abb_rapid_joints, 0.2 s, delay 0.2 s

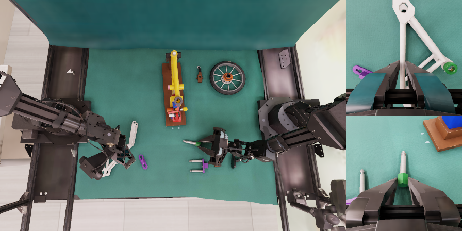R joints 33 17 55 57 -42 -18, -102 -105 16, 15 78 -60, 98 -19 0, 16. L joints -20 1 42 -22 54 125, -149 233 54, -26 17 -95, 65 76 -4, 7. Camera -150 25 793, 22 -2 -97, 0 -100 2
T_ROB_R: MoveAbsJ [32.6,17.1,54.9,57.1,-41.6,-18.1], vmax, fine, tool0;
T_ROB_R: g_MoveTo 16.0;
T_ROB_L: MoveAbsJ [-19.9,0.8,41.8,-21.9,54.0,125.2], vmax, fine, tool0;
T_ROB_L: g_MoveTo 6.7;

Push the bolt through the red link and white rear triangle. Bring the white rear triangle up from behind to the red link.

T_ROB_R: MoveAbsJ [32.8,10.3,55.3,64.6,-39.1,-29.4], vmax, fine, tool0;
T_ROB_R: g_MoveTo 0.0;
T_ROB_L: MoveAbsJ [-20.3,-3.2,39.7,-20.5,57.7,122.8], vmax, fine, tool0;
T_ROB_L: g_MoveTo 0.0;
